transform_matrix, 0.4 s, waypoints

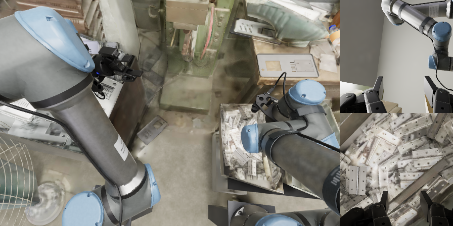R 359 -315 11, -1 0 -100, 77 -64 -1, 45. L 415 169 317, -29 -88 38, -12 -36 -93, 57. Camera 72 -2 761, 41 10 -91, 11 -99 -6
right matrix: 0.635 0.772 -0.007 0.359 0.772 -0.635 0.002 -0.315 -0.003 -0.007 -1.000 0.011; gripper: 0.045
left matrix: -0.950 -0.122 -0.289 0.415 0.314 -0.358 -0.879 0.169 0.004 -0.926 0.378 0.317; gripper: 0.057

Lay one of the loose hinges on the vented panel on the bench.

right matrix: 0.710 0.704 -0.002 0.284 0.704 -0.710 0.003 -0.268 0.001 -0.003 -1.000 -0.029
left matrix: -0.949 -0.118 -0.293 0.415 0.316 -0.354 -0.880 0.169 0.000 -0.928 0.373 0.317; gripper: 0.056
